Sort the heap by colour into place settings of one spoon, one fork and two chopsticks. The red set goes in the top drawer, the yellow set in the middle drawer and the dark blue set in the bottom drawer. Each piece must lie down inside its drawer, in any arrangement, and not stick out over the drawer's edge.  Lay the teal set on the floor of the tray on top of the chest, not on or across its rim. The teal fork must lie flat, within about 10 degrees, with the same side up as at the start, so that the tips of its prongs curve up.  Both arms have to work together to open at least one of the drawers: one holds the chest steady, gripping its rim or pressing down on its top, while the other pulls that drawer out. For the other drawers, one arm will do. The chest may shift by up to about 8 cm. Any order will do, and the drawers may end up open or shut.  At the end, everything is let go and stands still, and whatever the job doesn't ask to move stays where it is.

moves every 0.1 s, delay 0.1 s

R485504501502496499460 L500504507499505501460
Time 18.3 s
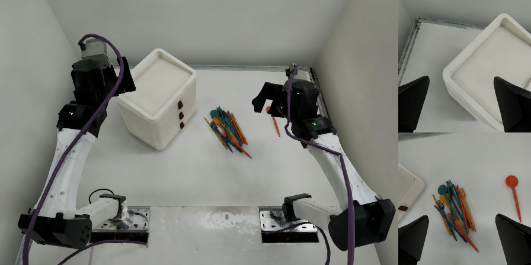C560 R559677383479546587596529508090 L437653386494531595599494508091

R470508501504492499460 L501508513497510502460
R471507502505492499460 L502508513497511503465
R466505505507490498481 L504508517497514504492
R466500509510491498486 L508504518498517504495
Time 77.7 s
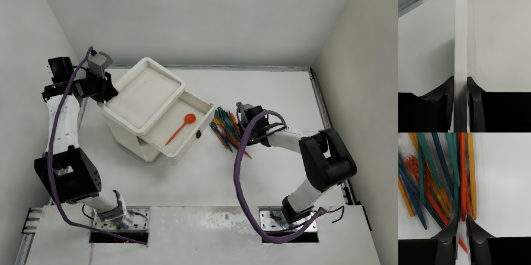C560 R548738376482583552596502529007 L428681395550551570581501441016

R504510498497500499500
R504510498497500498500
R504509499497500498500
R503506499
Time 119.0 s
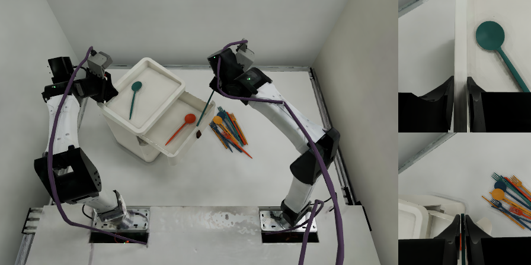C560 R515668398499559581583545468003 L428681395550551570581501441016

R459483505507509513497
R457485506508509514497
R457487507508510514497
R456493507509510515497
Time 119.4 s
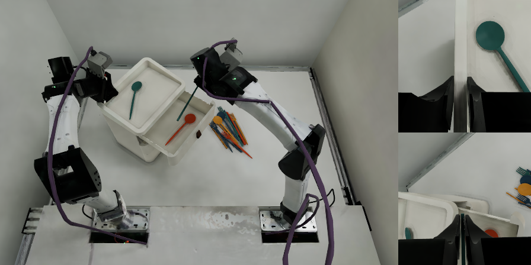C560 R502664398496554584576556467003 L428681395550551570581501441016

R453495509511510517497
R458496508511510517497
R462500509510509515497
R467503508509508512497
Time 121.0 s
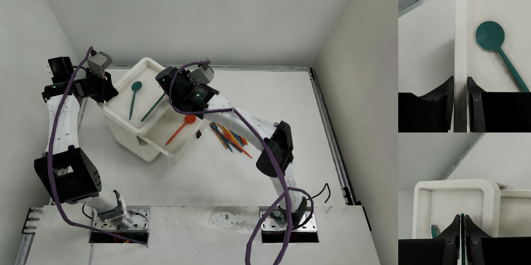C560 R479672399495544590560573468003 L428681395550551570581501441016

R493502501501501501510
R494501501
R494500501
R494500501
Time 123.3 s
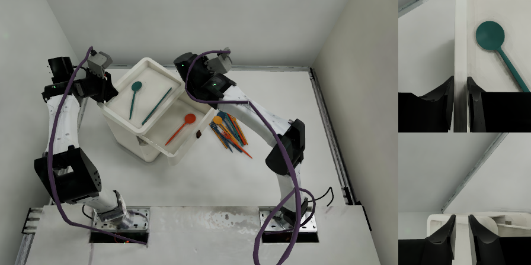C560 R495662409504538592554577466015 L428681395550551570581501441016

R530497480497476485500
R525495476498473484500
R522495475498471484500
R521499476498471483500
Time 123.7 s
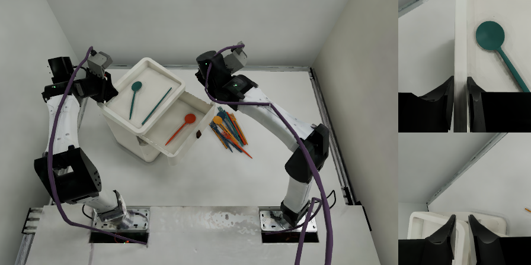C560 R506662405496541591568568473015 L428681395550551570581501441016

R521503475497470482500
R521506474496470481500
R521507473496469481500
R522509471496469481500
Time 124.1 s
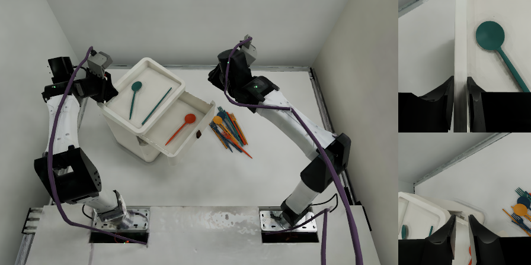C560 R514661400483544588582556488015 L428681395550551570581501441016

R523513468495469480500
R523515467494469480500
R523517466494469479500
R523519465493469479500
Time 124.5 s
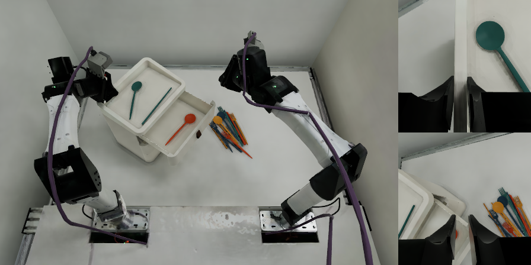C560 R522661394471549582590542507015 L428681395550551570581501441016

R524530464493470480500
R524539464493470481500
R517537469494476485500
R513540473495478488500
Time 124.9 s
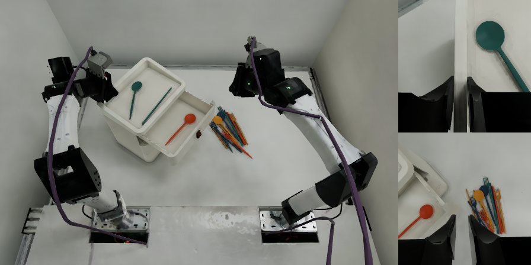C560 R531667387464558573593526525015 L428681395550551570581501441016

R509541477497480491500
R511547478497481492500
R506533484499485495500
R504529489501486497500
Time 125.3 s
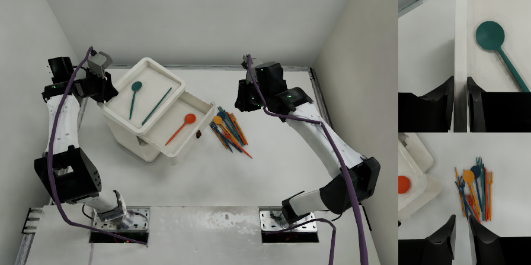C560 R536681381462567564592517536015 L428681395550551570581501441016

R503529490503486498500
R505538488502485497500
R504531489502488498500
R503530491502487498500
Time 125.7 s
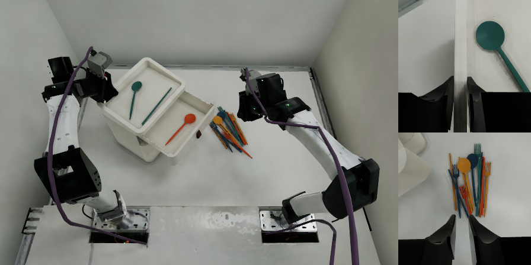C560 R539692378461570560589512544015 L428681395550551570581501441016

R503531491503487499500
R506537489503486498500
R504530490502488499500
R502530491502488499500
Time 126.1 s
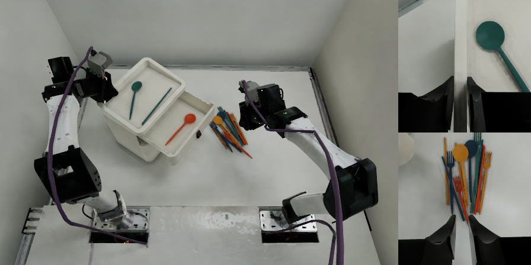C560 R542703375461573557586508550015 L428681395550551570581501441016

R502531492503487499500
R504540489502486498500
R504534489501488499500
R503533490501488499500
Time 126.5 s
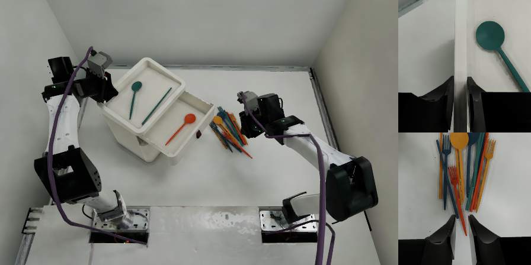C560 R545713373460574554583503556015 L428681395550551570581501441016

R502532492501488499500
R502537490500488499500
R503538488499489499500
R501529490499490500500
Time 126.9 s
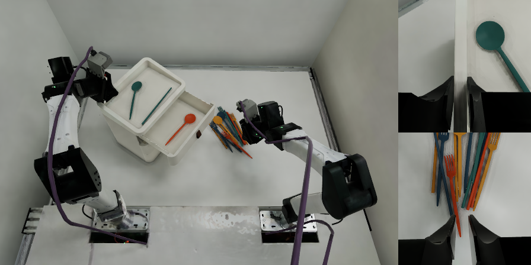C560 R548722371460575552579499561015 L428681395550551570581501441016

R499523491500491501500
R498519493500491501500
R498520491499492501500
R499520489498492501500
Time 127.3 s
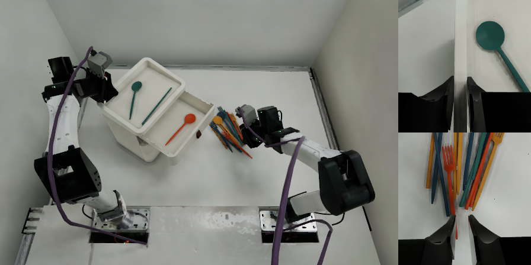C560 R549727370460576552576497564015 L428681395550551570581501441016

R499519489497493502500
R499518489497493502500
R499518489497494502500
R498518488497494502500
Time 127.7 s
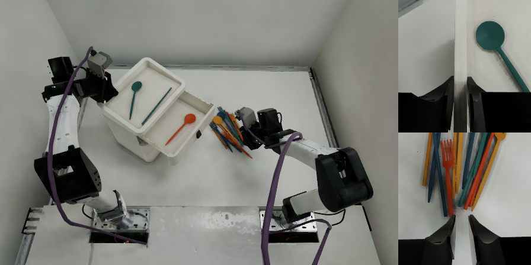C560 R550730370460576551575495566015 L428681395550551570581501441016

R498515488497494502500
R497512489497494503500
R497510489497495503500
R497510489497495503500
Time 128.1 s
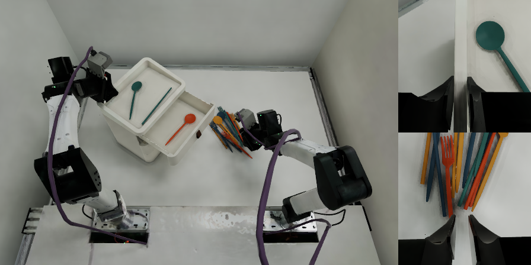C560 R550732370460576551574494567015 L428681395550551570581501441016

R497510488496495503500
R497510488496495503500
R497509489496496502500
R497506492497497502500
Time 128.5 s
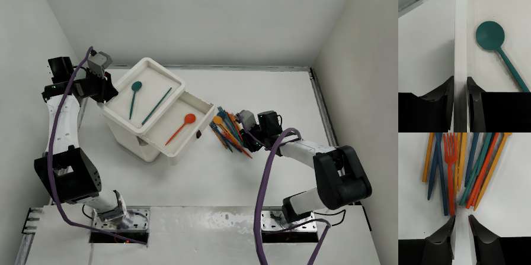C560 R550733368458577549573496569015 L428681395550551570581501441016

R497502496
R498500498
hold
hold
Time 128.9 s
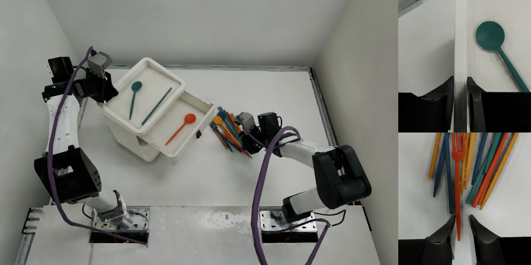C560 R549734367455577546571499571015 L428681395550551570581501441016

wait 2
R500504499499501499500
R499507498498502499500
R500511496496502498500
R502514496495502498500
R502514495495502497500
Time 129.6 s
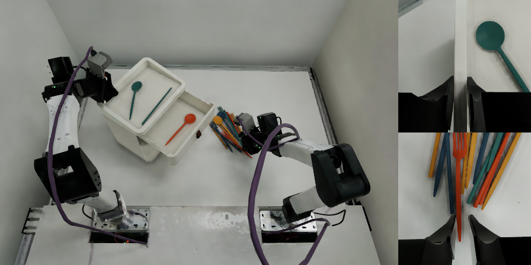C560 R550736366456578544571500571015 L428681395550551570581501441016

R502513496496502498500
R502510497497502498500
R502509497497502498500
R502509497497502498500
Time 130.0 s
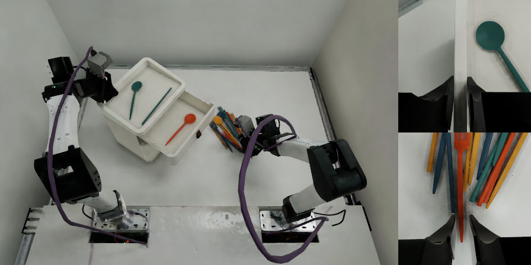C560 R550740365457580541571502571015 L428681395550551570581501441016

R502510497497502498500
R502507497497502498500
R501505498498502498500
R501502499
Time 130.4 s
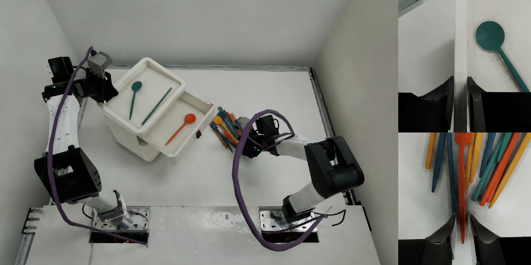C560 R550742364458582539571503570015 L428681395550551570581501441016

hold
hold
hold
hold
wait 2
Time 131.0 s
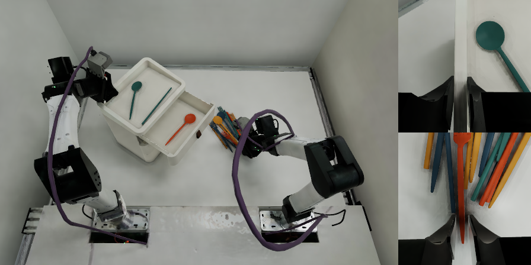C560 R550742364459582539572503570015 L428681395550551570581501441016

hold
hold
hold
R501501499499500500485
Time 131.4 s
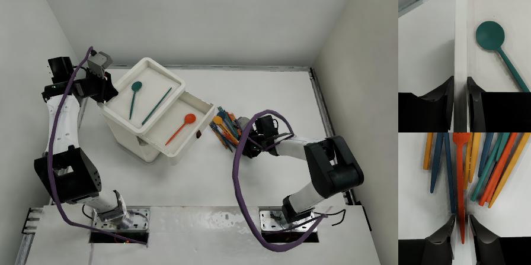C560 R550742364459582540572503569015 L428681395550551570581501441016

R501501499499500500485
R500501498499500500492
R500501498499500500494
R500501498499500500494
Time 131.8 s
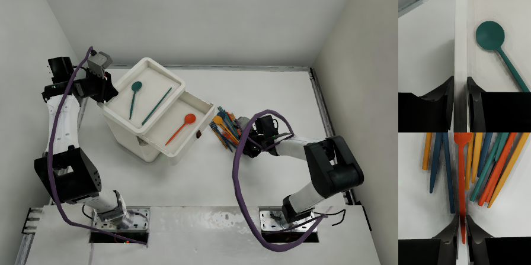C560 R551742365460582540572502569006 L428681395550551570581501441016

R500501498499500500494
R499494500501499501494
R499487502502499501494
R499474502
R498462502502500501494
R496450508503505501494
R493444514505510502495
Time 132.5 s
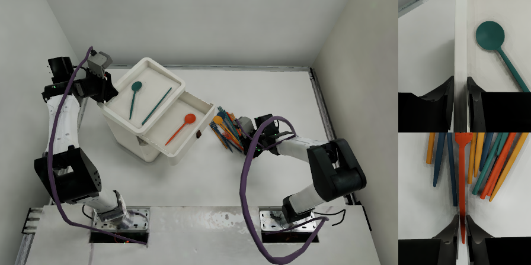C560 R551738363460584538573503569006 L428681395550551570581501441016

R491448517504517501494
R492454516502522501494
R494458516501526500494
R495458517502528500494
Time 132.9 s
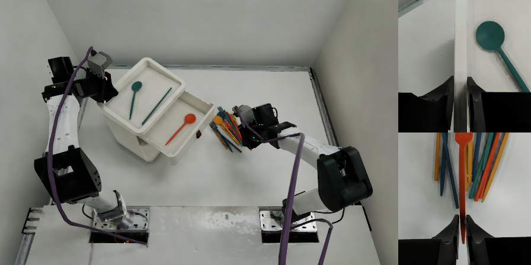C560 R547725367465583544581503559006 L428681395550551570581501441016

R496457519502529500494
R496458519502530500495
R497460519502530500495
R498463518501531499495
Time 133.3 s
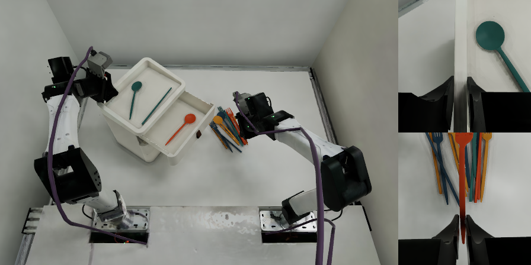C560 R543714373476583551592503538006 L428681395550551570581501441016

R498463516501531499495
R499462517502531499495
R499461516502531499495
R501462515502531498495
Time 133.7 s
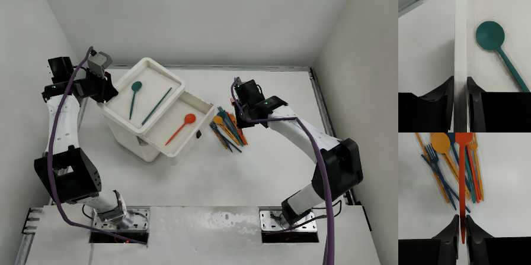C560 R539704378490583554599503513006 L428681395550551570581501441016

R502466513502527498495
R505472510502524498495
R508481504501517497495
R509487502502511497495
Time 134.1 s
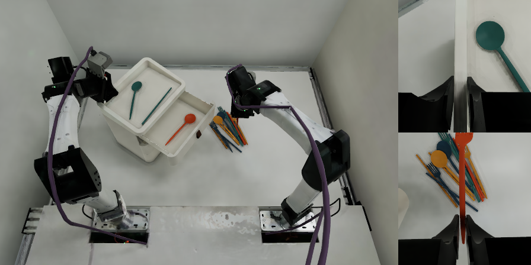C560 R536696383503584555599503490006 L428681395550551570581501441016

R508491501502507498495
R507491503503504498495
R505490505504503499495
R504490506505502499495
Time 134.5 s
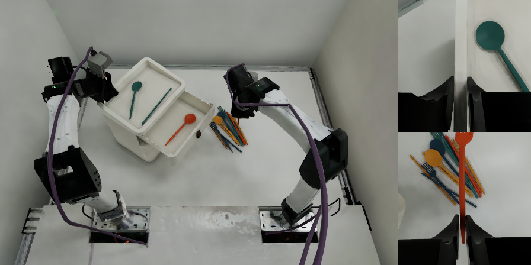C560 R537696382507585552599501484006 L428681395550551570581501441016

R503490506505502499495
R502491505504501499495
R501492504503501500495
R500494502
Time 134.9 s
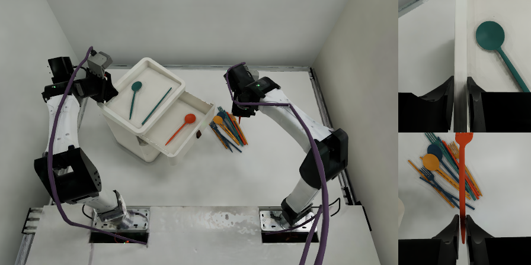C560 R538694384510583554598500482006 L428681395550551570581501441016

hold
hold
hold
R488490495500501503495
R477480491499503505495
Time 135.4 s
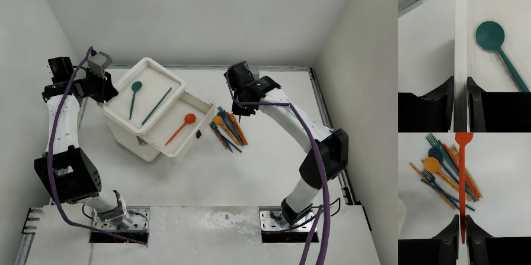C560 R538694384510583555598500482006 L428681395550551570581501441016

R462468485499505508495
R454465482497508509495
R458477478494509508495
R464488476492510507495
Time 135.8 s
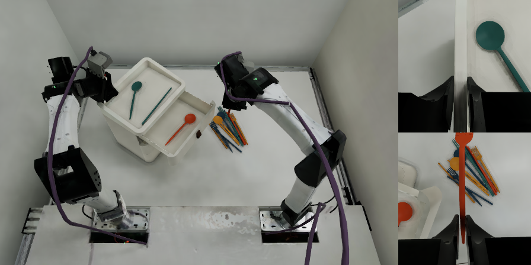C560 R525679382502580559597513480006 L428681395550551570581501441016

R471497476491510505495
R470501477492510506495
R466502479494510508495
R465505479495509508495
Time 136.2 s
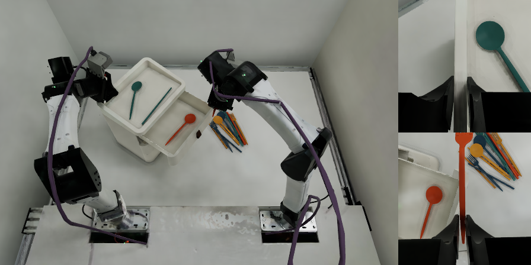C560 R513673376497582557594522473006 L428681395550551570581501441016

R462508480495509510495
R460509482496509511495
R460511483497509511495
R457511484497509512495
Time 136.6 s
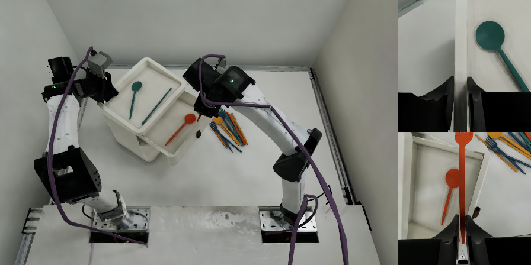C560 R502672370492583556589531467006 L428681395550551570581501441016

R454510485498509514495
R453508488499509515495
R454516492499509512495
R456524495498508509495
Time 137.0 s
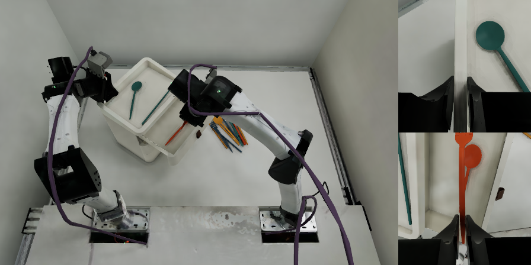C560 R490673363485582555582541461006 L428681395550551570581501441016

R466526499498507505495
R476530503498505501495
R485529506498503498495
R490529507498502496495
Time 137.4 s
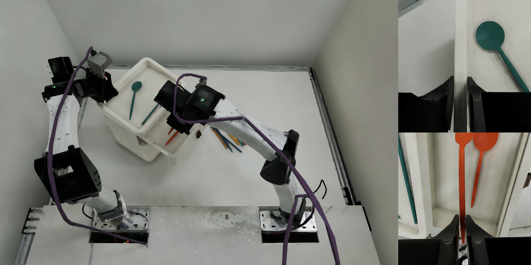C560 R481679362484583554578544455006 L428681395550551570581501441016

R492529506498501495495
R493529505497501495495
R494524504498501496495
R495521503498500496495
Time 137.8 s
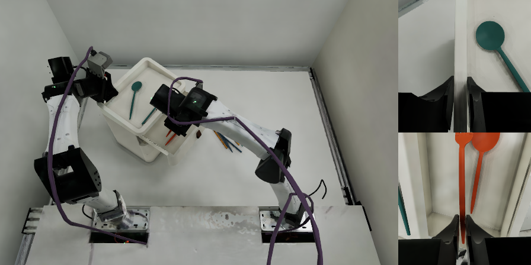C560 R479685363488584552579540453006 L428681395550551570581501441016

R495519503499500496495
R495519503499500496495
R495519503499500496495
R496518503499500497495
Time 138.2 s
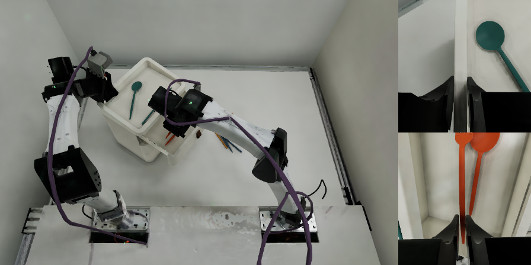C560 R478689363490585551580538453006 L428681395550551570581501441016

R496515502499500497514
R497512502499500498512
R498512501499500498511
R498511501
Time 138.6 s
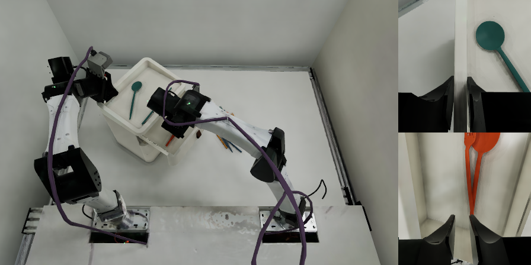C560 R478690364491585551580537452017 L428681395550551570581501441016

R498511501
R498511501
R498510501
R499508501
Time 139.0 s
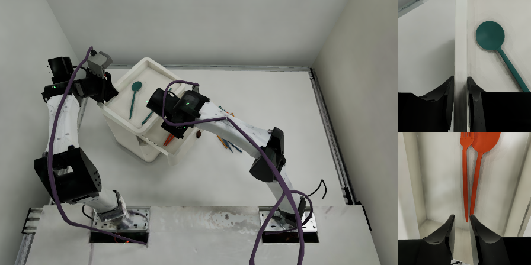C560 R478691364491586551580536452017 L428681395550551570581501441016

R500504500
hold
hold
hold
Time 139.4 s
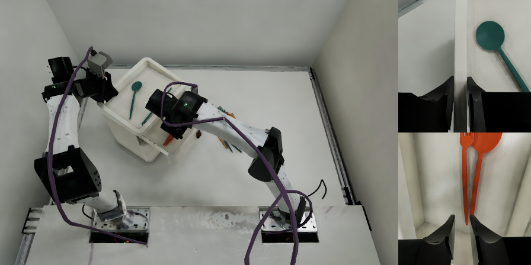C560 R477693364492586550580536452017 L428681395550551570581501441016

hold
R504485498502499502500
R507470496503499505500
R511452494506499509500
R515435492508499513500
R520436488513494510500
R522446486517490505500
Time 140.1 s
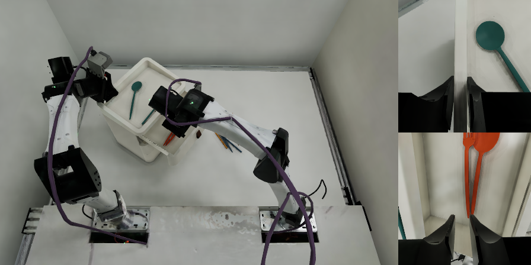C560 R479684363487584553578542454017 L428681395550551570581501441016

R523469485519485497500
R519484487520483492500
R516492490520483490500
R515491492521483490500
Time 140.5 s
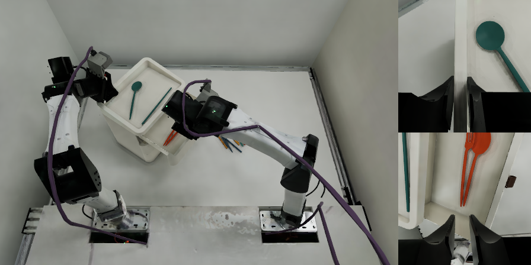C560 R487677356482576563584545470017 L428681395550551570581501441016

R516488492522482491500
R517485492523482492500
R518483492523482492500
R516483492523482492500
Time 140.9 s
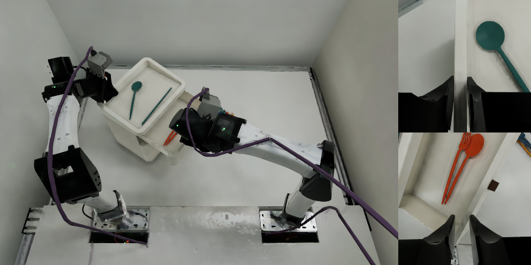C560 R492679350478567571592537493017 L428681395550551570581501441016

R515485492523483492500
R515488492523483491500
R513494493523483491500
R510498495523483491500
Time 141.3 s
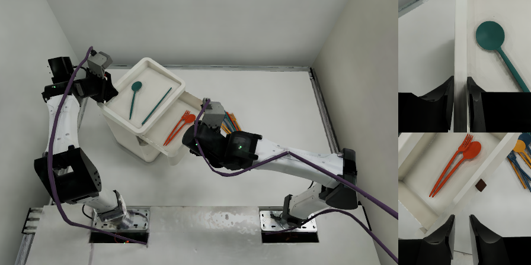C560 R498680345471555578595527516017 L428681395550551570581501441016

R503511500522484491500
R496520503522484492500
R491516506517488495500
R484515509516488497500
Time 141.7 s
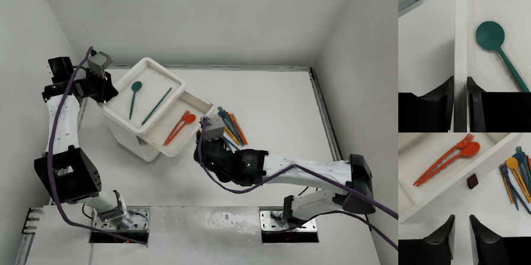C560 R502689342465546581593510535017 L428681395550551570581501441016

R476510512515489500500
R469505517512491501500
R465500521508494500500
R459491526505496502500
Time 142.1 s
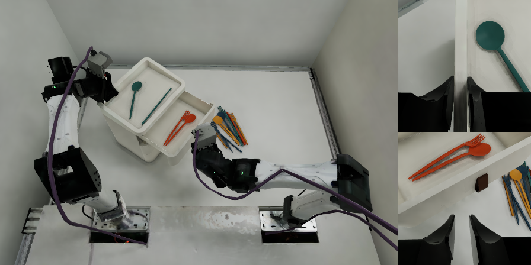C560 R498697344459539583590500544017 L428681395550551570581501441016

R453483529504497505500
R455478526503496507500
R454480525502496508500
R453482526501496507500
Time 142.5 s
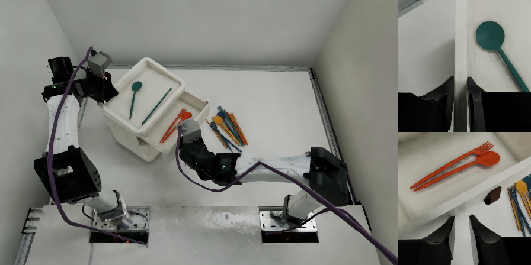C560 R489699351461538584590496544017 L428681395550551570581501441016

R454482525501496507500
R456483524501496507500
R462484520501496507500
R466484517501496507500
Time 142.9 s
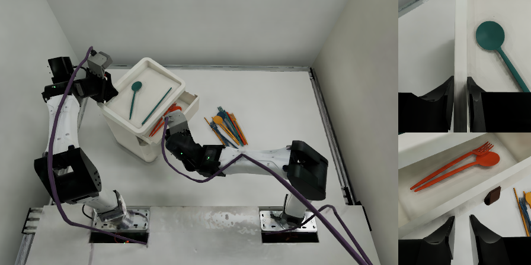C560 R478698358460538584590497544017 L428681395550551570581501441016

R469485515501496506500
R473486513501496506500
R476486511501496506500
R479487510501496505500
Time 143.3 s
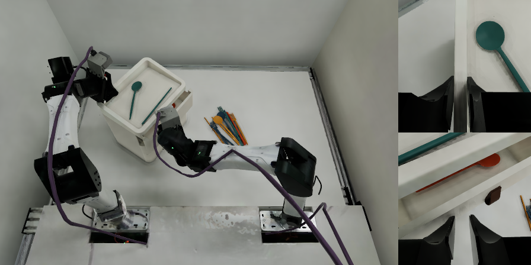C560 R472698361460537584590498544017 L428681395550551570581501441016

R480487510501496505500
R480487510500496505500
R480487510500496505500
R481487509500496505500
